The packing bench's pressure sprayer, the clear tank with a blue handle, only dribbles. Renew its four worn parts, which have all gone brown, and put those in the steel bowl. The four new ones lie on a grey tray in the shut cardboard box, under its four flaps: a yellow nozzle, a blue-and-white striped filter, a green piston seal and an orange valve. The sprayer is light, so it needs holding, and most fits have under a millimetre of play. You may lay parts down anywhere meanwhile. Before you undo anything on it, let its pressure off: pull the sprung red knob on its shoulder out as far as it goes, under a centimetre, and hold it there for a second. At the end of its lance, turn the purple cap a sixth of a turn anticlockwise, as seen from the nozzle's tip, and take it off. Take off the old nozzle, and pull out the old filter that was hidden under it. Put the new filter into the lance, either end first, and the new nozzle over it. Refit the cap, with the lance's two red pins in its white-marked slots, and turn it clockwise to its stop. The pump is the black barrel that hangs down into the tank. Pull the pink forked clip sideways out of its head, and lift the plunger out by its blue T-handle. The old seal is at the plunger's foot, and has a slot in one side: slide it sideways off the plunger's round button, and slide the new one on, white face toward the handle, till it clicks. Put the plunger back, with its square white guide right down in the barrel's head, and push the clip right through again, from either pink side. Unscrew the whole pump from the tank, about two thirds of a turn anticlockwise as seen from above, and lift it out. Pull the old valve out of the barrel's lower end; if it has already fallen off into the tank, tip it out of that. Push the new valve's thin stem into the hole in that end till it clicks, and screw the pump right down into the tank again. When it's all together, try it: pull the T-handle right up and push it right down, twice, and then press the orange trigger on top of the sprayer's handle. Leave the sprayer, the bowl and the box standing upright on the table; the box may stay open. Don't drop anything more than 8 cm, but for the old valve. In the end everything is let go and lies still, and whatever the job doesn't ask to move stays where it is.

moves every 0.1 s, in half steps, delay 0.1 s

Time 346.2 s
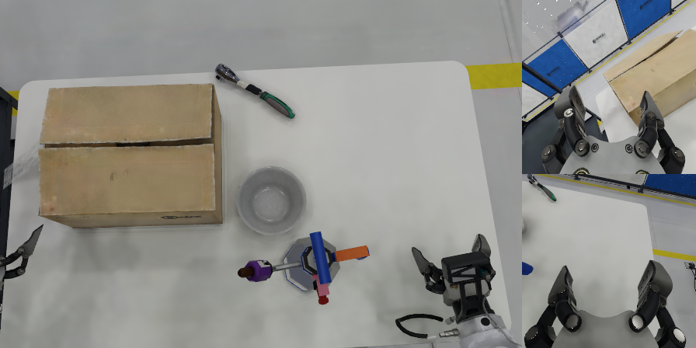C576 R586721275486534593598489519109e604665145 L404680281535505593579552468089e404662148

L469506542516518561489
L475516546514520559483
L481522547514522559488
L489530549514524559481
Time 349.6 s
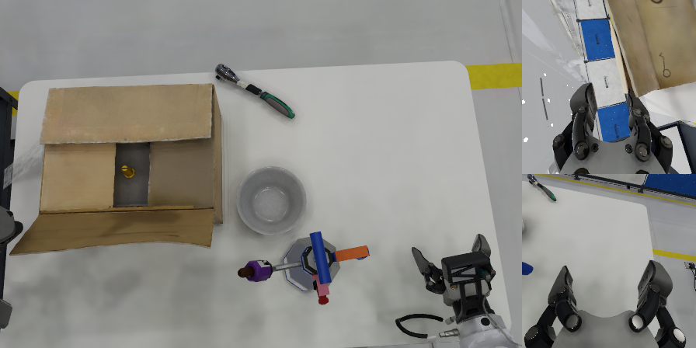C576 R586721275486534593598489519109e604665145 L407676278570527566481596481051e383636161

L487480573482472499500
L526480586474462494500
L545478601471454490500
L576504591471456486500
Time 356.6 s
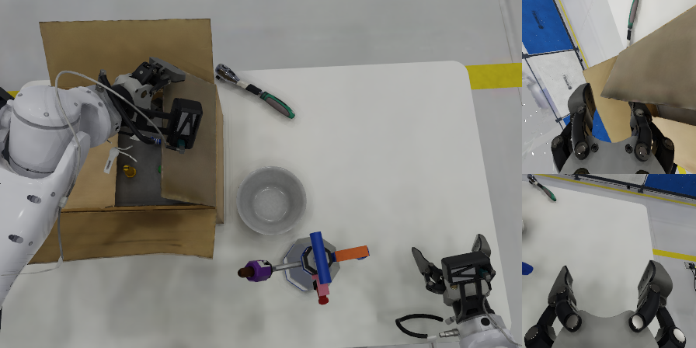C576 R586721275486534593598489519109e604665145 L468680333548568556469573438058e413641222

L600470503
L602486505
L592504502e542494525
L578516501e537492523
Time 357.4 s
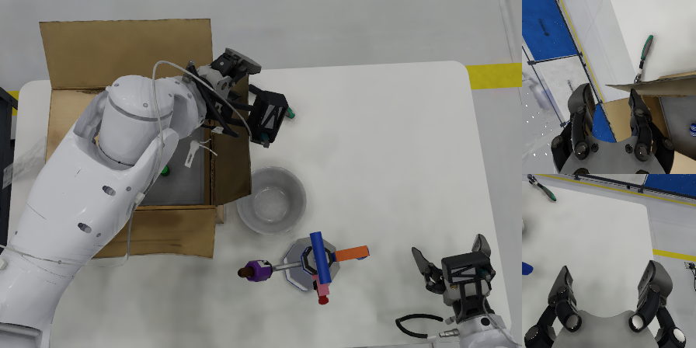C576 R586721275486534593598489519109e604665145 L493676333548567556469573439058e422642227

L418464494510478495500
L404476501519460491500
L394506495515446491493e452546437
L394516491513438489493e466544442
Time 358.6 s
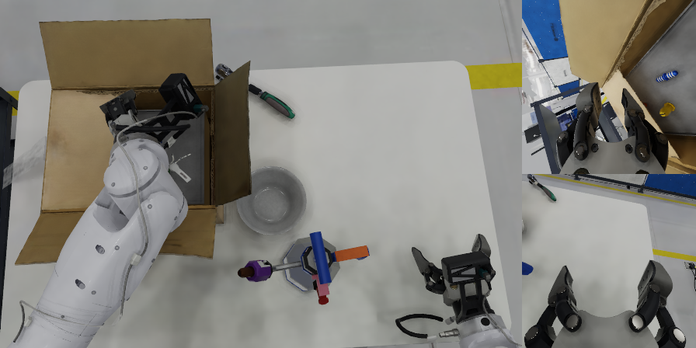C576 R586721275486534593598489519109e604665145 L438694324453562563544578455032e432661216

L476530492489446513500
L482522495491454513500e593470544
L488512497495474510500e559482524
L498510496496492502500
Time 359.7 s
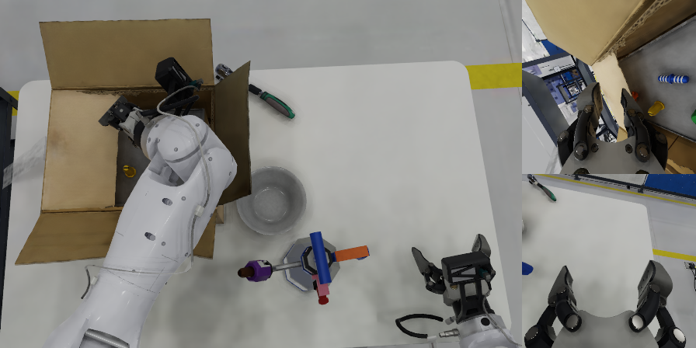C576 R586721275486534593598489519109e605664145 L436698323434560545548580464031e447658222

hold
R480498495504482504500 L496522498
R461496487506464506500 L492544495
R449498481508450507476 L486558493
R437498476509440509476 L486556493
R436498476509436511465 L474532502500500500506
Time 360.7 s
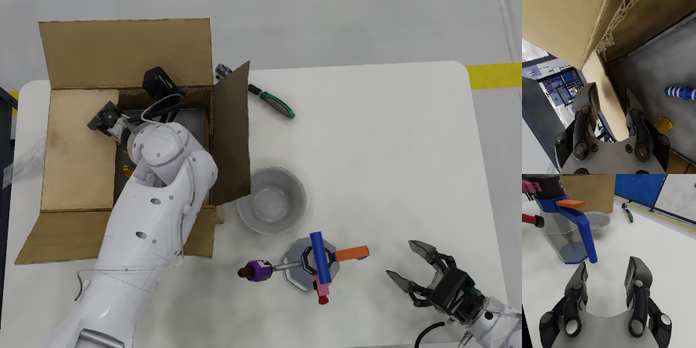C576 R559719265417515553553495584054e619662166 L428704324435561545548579463048e444659222

R460496495508458505500 L467398508502498500509
R480498499504478502500 L450394505502498500506
R496498506 L440404502
Re513488513 L426420499e470498494
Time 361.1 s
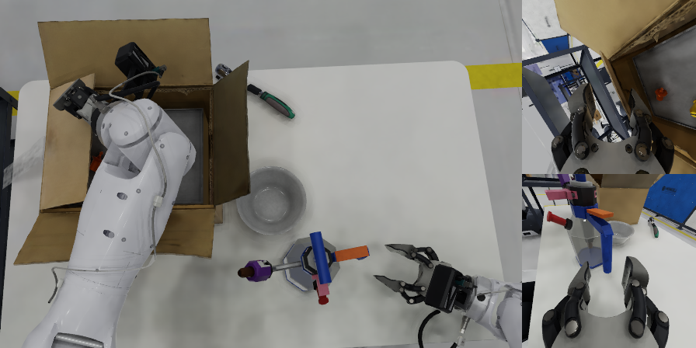C576 R554718264408511538538493592052e620663177 L419685325435561545548579463057e439658222

Re515486513 L414432500e472500492
L402464495
L394484495
L404506494
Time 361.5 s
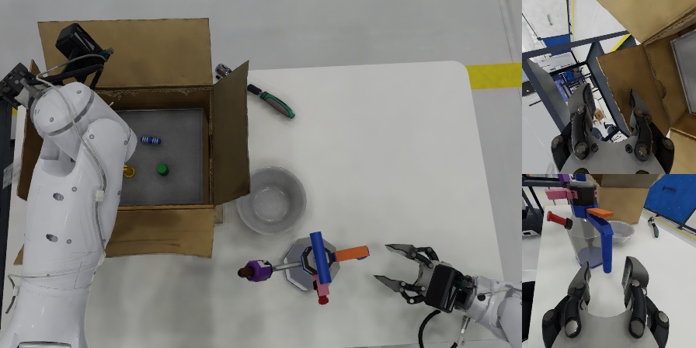C576 R554718264408511538537493592052e621662178 L400676325435561545549579464057e431657221

L414516494
Re509490509 L452518495
Re509490509 L484508497e504506496
L528486496e524514500
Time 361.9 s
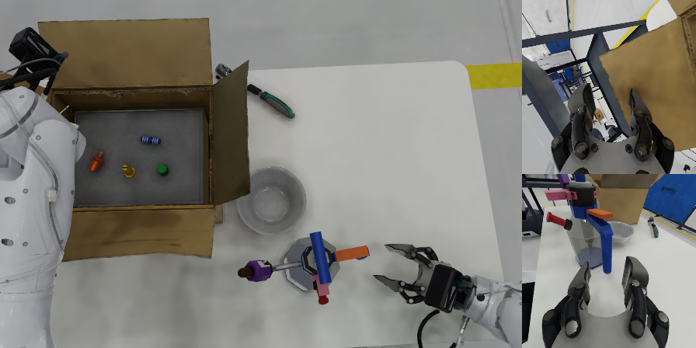C576 R554718264408511538537493592052e621661179 L389677323434560545548580464057e427657218

L553472490502502496500
L575488487509510485500
L585516484514516473500
L596548472517520457495
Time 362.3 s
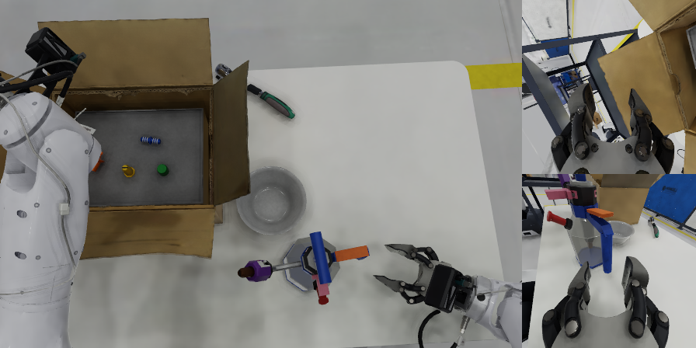C576 R554718264408511538538493592052e622660179 L404678320447566553557574464057e431664213

L606560469520524445495e533566428
Re509490509 L605568463512518439491e543558433
Re509490511 L605572459506514436493
L601568459496512438489
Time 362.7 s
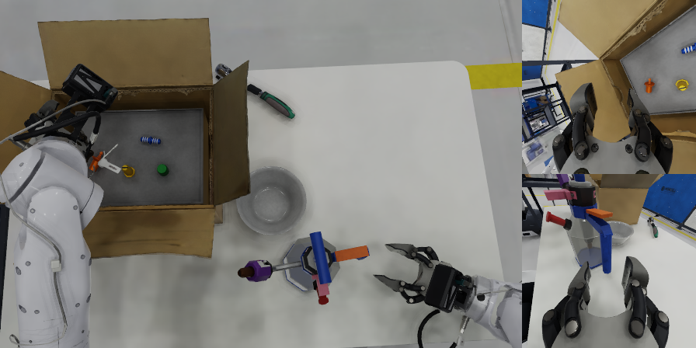C576 R554718264408511538537493592052e623660180 L427692313486577563579547460047e438673202

L601570453486510439492
L599558453473506448493
L600556451463508457500e523496516
L583538466464508471500e460484521
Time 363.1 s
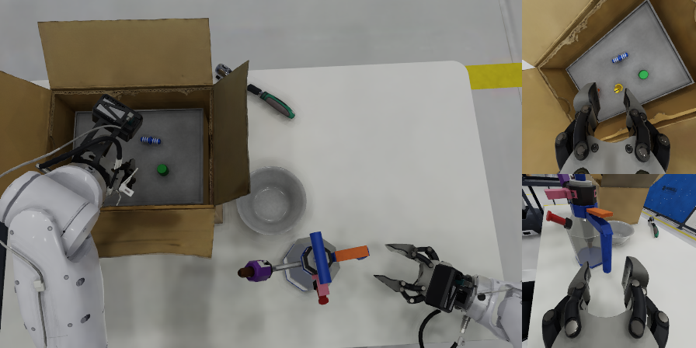C576 R554718264408511538537493592052e623659180 L446703304517586549586511450040e442675200

L556528474469506486500
L525514486484504499500
L506510494494502504500e468490504
L504502500e488496501
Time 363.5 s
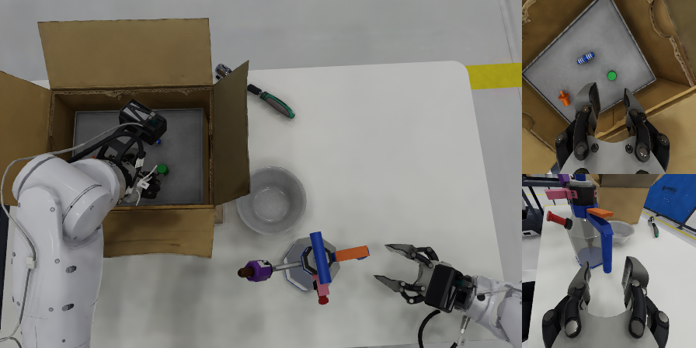C576 R554718264408511538538493592052e623659180 L453706300523590536585499448039e433672203

hold
hold
hold
L504516506
L509530513
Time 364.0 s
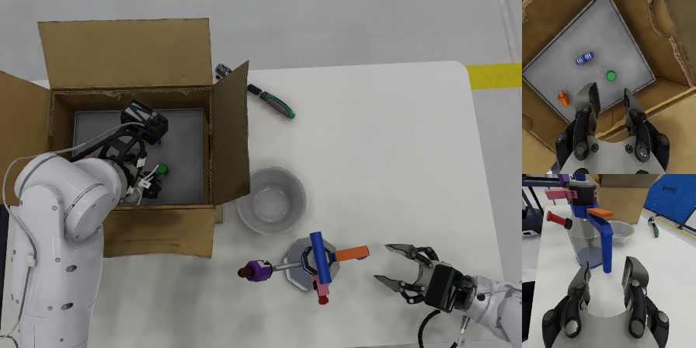C576 R554718264408511538538493592052e622660181 L453708302523590537585499448039e432671203

R475504510500500500490 L511540513500500500495
R448506521500500500490 L511538513500502500495e482490507
R430504525500500502489 L509538513498502500493e477488508
R428502525502500502494 L505538512498500502495
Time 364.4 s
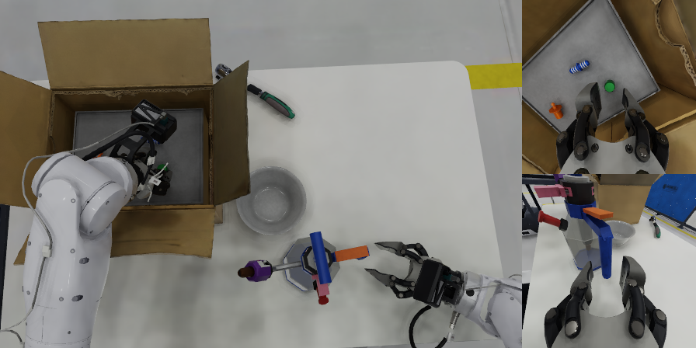C576 R547720267408512538538494592041e620662182 L455714304523590537585499447034e432671204

R457500515502500502460 L506524506500500502466
R482498505500500502461 L504510500500500500468
R498502500500500500474 L502502500500500500481
R500502500500500498483 L500500500500500500482
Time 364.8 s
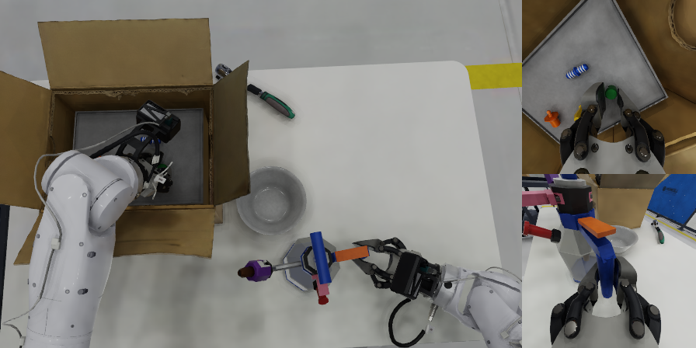C576 R542719269408511538538493592018e617665183 L455717305523590536585500447019e431670205

R500502500500500498483 L500500500500500500483
R498502500500500500483 L500500500500500500482
L500500500
L500500500
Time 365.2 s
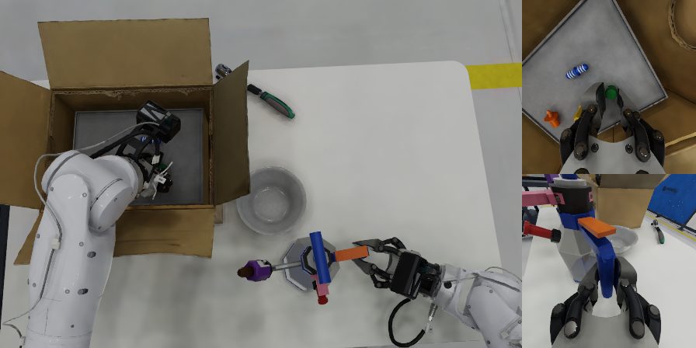C576 R541719269408511538538493592018e617665183 L455717305523590536585500447019e431670205

hold
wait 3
R516492497500508500490 L502472500
R530482494498518500490 L502442500
R557480488498530500490 L512410501509506483490
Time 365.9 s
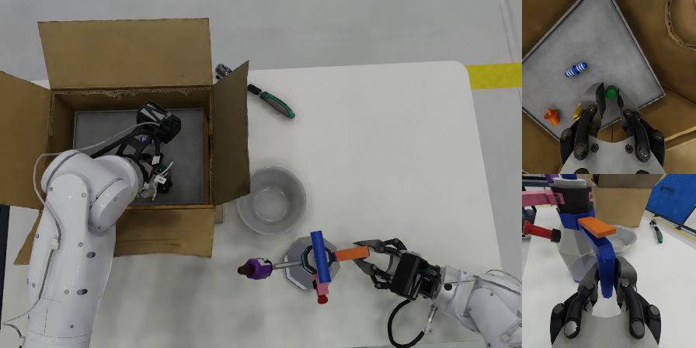C576 R544719269411512544543493590018e618663179 L456713304523591535585499447019e429670204

R573480483500538502490 L520396497516510467490e455492485
R574486477500540504490 L527392486523512455490e442498466
R568486477502540504490 L538390478527514450490
R566488478502540504490 L557400464529510454490
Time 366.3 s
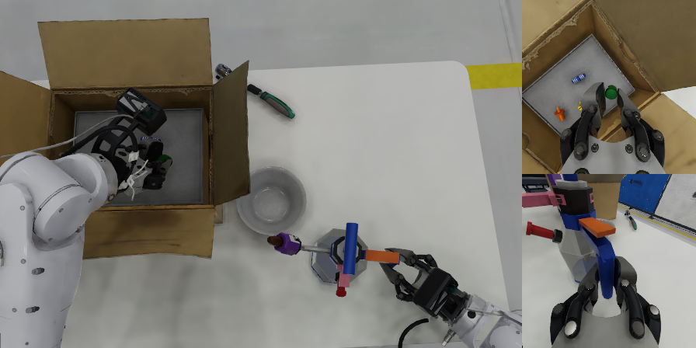C576 R559718266427513568567492574018e622658165 L464691302553573544577482438019e423670199

R563488480500540504490 L563406454527500462490e485524433
R561490480500542504490 L576422439524494472490e493526423
R559488480502542506490 L583436431521490481490
R555490482502542506490 L596458420515486489490
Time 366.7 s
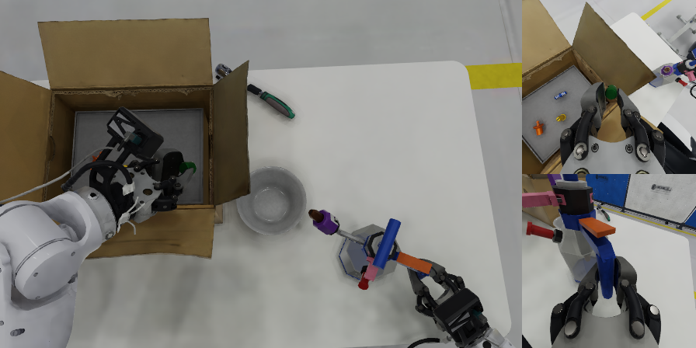C576 R573718262451513586586493550018e621655153 L478675292564552557575477438019e424675186

R551492483504540504490 L600468417512482495490
R531496490504526504490 L602492409508480503490
R516498495502514504490 L603510405503480508490
R508502503 L597538404495482514490
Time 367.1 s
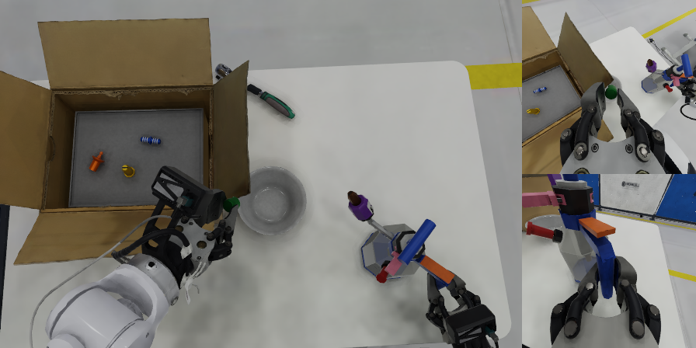C576 R580718260468512594594494533018e617655146 L495674276550550571586483451019e433680171

R506508502 L588558408489486517490
R502506502 L572584419483492521490
L557598430478496523490
L532616446474500526490
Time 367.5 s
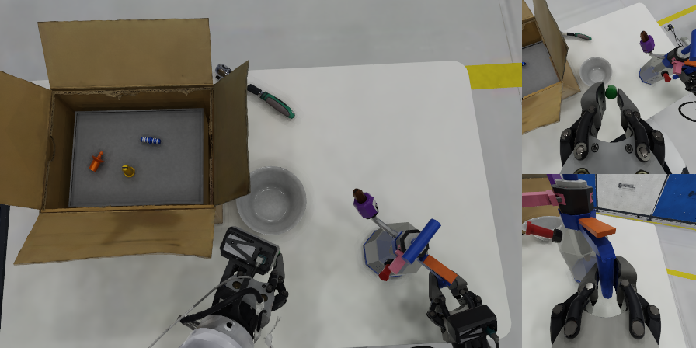C576 R581719260469511595595494531018e616656146 L509692260534565568592493461019e440682164

L517622455472506524490
L496632472470510524490
L483636481470514524490
L470634492470516522490
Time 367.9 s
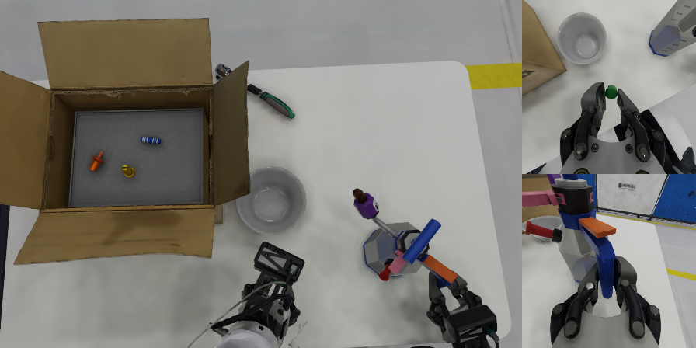C576 R581719260469511595595494531018e616656146 L509714254528581552589498455019e441682165

L464630496469518520490
L470606500479512515490e505502518
L482582503489504507490e508502507
L494556500
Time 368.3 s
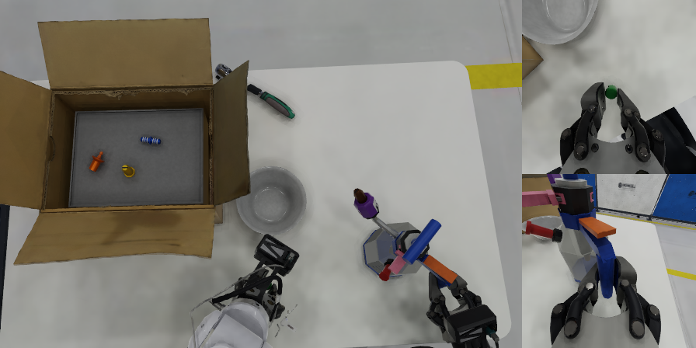C576 R581719260469511595595494531018e616656146 L504736254524590538585500448018e441682168

L496542498
L498520500500500502519
L500508498498500502519
L502500500500502500516
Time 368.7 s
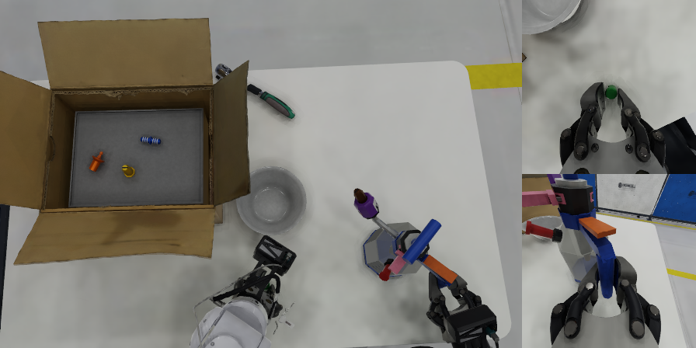C576 R581719260469511595595494531018e616656146 L504741253523590536585500448034e441682168

hold
hold
hold
hold
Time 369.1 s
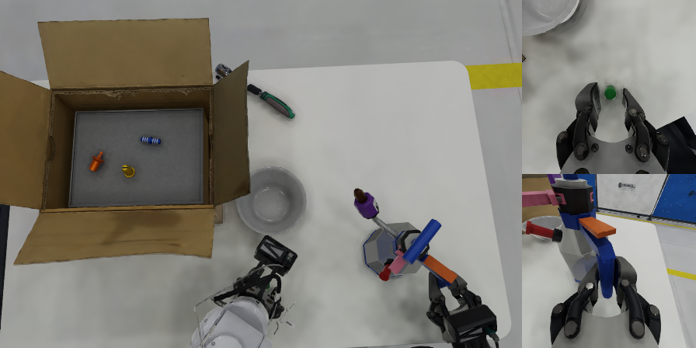C576 R581719260469511595595494531018e616656146 L504741253523590537585500447036e441682168

L497474490
L493448480504500498500
L527440486521508487500
L559448492535514480500
L587450490548520473500
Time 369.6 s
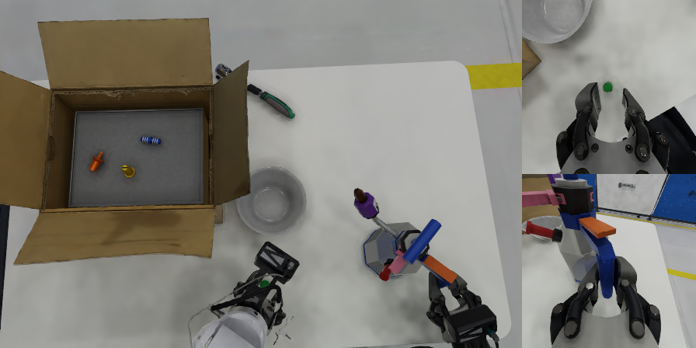C576 R581719260469511595595494531018e616656146 L509730252531582548582502443036e438682163

L601446489554524470500
L605446487556526468500
L603448489556524468500
L599454487554524470500
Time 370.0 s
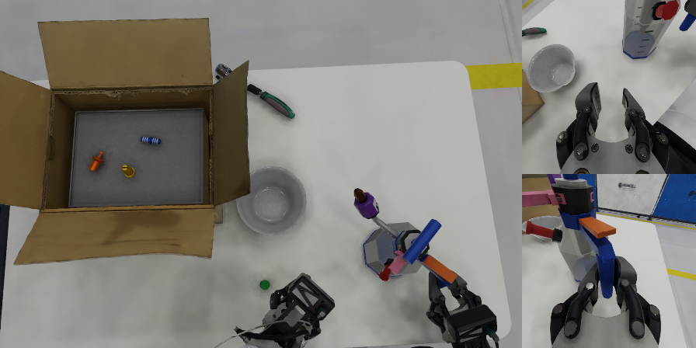C576 R581719260469511595595494531018e616656146 L530717252557546568573510432036e436681158

L601454489554524472500
L583462494544518477500
L562474496533514482500
L530492498517508493500
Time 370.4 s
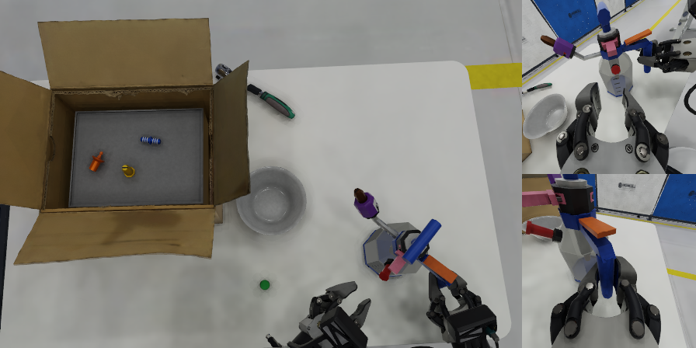C576 R581719260469511595595494531018e616656146 L547708250572511568566520428036e439682161

L508502501
Le507500492
Le507500490
hold
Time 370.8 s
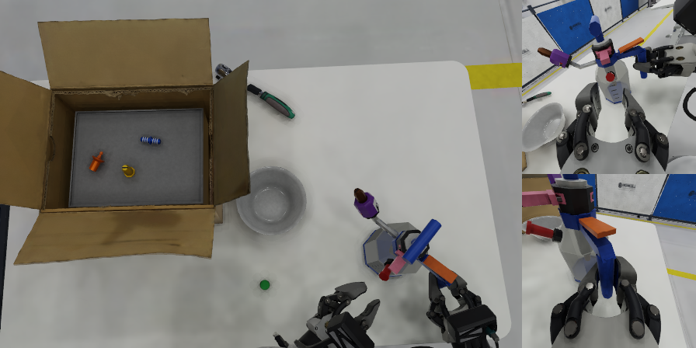C576 R581719260469511595595494531018e616656146 L548708251573510568565522427036e441682162

hold
hold
L517502515
L534504530500502498500
L541504539502506498494
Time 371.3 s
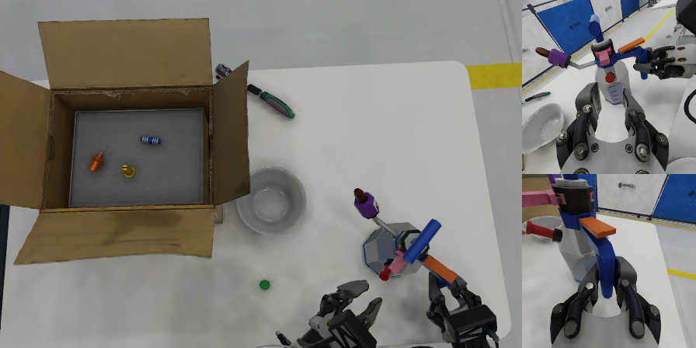C576 R581719260469511595595494531018e616656146 L552708253573509567565521427036e444682164

L537508539500506500494
L520506523500502500466
L507502509500500500469
L500504500500500500481
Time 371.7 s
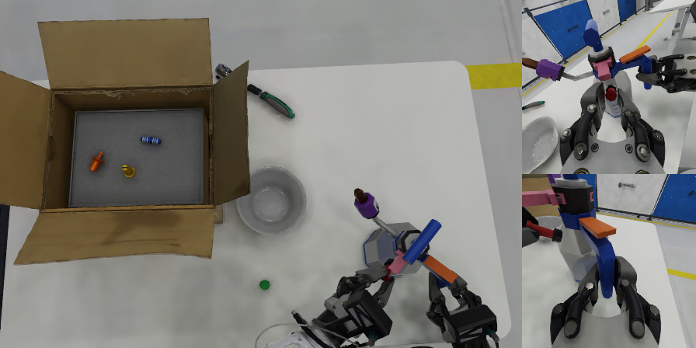C576 R581719260469511595595494531018e616656146 L556708258575508566563521426018e449683169

L500504498500500502483
L500506498500500502483
L500504498500500502483
L498502494
L495498492
L493494487
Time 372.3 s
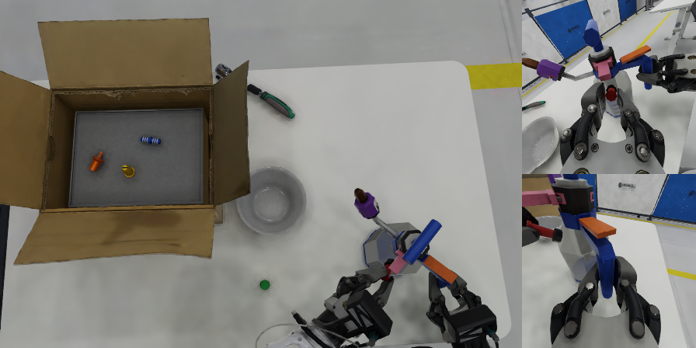C576 R581719260469511595595494532018e616656146 L556708258574509566564522426018e448683168

L491492487
L495494492
L498498494
hold
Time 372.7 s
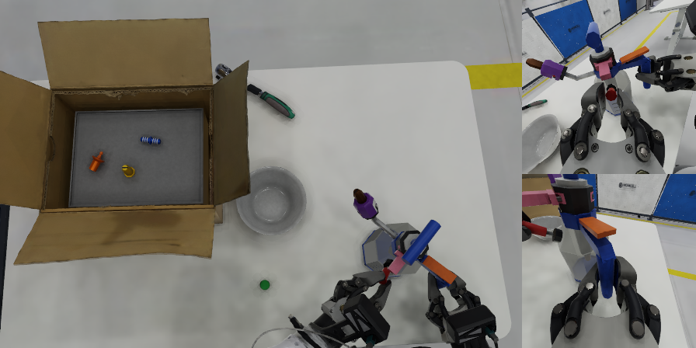C576 R580719260469511594595494532018e616656146 L555707257574509566564522426018e447683168

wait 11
L508508507
L513514513
L509512511498502500517
L504506504498500500517
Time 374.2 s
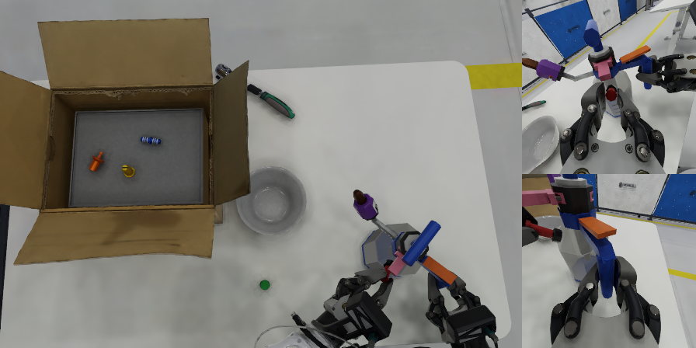C576 R581719260469511595595494531017e616656146 L556708258575508566563522426019e448683168

L500504502500500500514
hold
L500496504
L500496504
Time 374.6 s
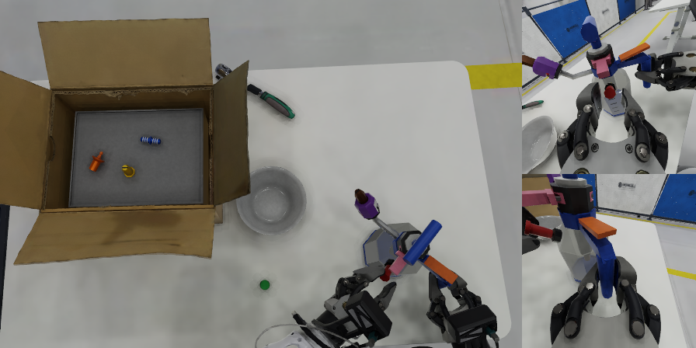C576 R581719260469511595595494531017e616656146 L556710258575509566563521425033e448683168

L500498504
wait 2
L479494483
L456492463500502502500
R502490506500488500490 L452484465501512520500
R503480512500476500490 L461468477502520534500
